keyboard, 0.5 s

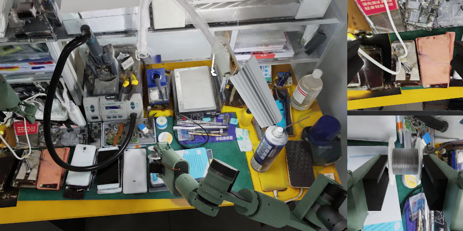R -47 849 382, -34 68 65, 3 -68 73, 29. L -457 764 455, 0 100 2, 100 0 -7, 75. Camera 941, 0 85 52, 100 0 0

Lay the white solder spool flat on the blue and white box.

R> d4 r3 s17 i8 q14 l9 x6
